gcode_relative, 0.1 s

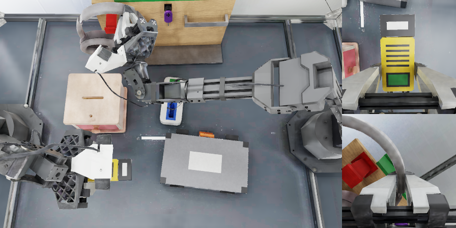R 262 96 261, 96 24 14, 2 -57 82, 7. L -110 154 194, 1 -34 -94, -100 -3 0, 46. Camera -163 -9 792, 30 -1 -96, 0 -100 1

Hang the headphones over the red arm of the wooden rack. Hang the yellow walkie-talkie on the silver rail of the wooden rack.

T1 G91 G1 X0.7 Y0.0 Z-4.5 A0.0 B0.0 C0.0 S0.0
T2 G91 G1 X0.0 Y0.0 Z0.0 A0.0 B0.0 C0.0 S30.6
